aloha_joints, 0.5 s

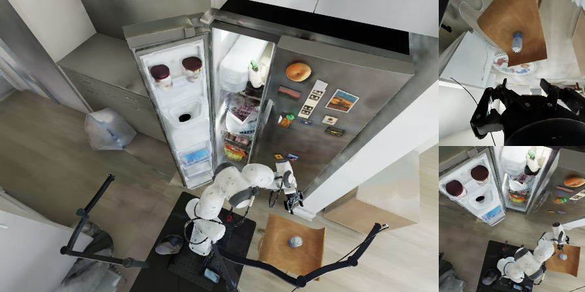R joints -23 15 -20 -124 -58 124 116, 298 -492 958, -48 -57 -67, 83 -55 -13, 88. Camera -221 -172 2299, 49 20 -85, 38 -93 0
[-0.405, 0.261, -0.353, -2.164, -1.005, 2.163, 2.032, 1.00]

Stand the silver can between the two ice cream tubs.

[-0.394, 0.761, -0.407, -2.012, -1.193, 2.178, 2.541, 1.00]
